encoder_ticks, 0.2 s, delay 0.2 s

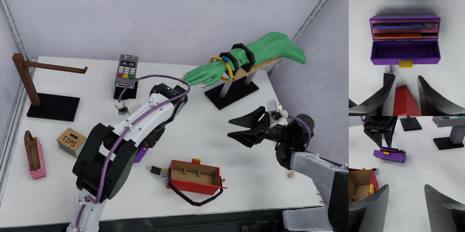R joints -6 79 31 51 -77 5, 300 -167 206, 31 95 3, 95 -31 -1, 50. L joints -38 112 97 -76 -22 -95, 308 108 108, 22 32 -92, 84 -55 1, 32. Camera -118 200 859, 56 -21 -80, -11 -98 18
1984,2944,2400,2629,1170,2099,50,1612,3319,3150,1178,1803,963,32

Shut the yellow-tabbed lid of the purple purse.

1984,2944,2400,2629,1170,2099,50,1609,3328,3129,1205,1821,953,33
